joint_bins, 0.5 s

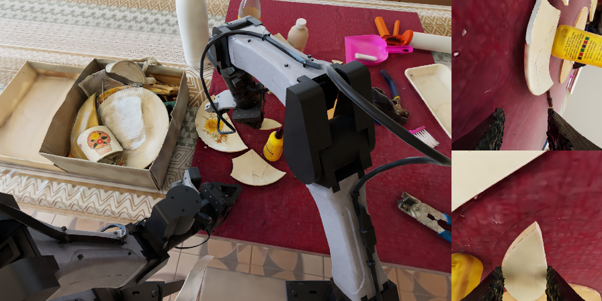R joints 26 140 123 -83 17 -54, 409 -86 45, -3 -34 -94, 99 -15 3, 32. L joints -47 91 9 54 4 -94, 216 -24 37, 54 -69 -48, 39 -30 87, 34. Camera 59 -4 561, 45 0 -89, 0 -100 0

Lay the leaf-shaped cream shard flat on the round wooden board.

95 124 138 135 116 97 0 128 128 128 128 128 128 91
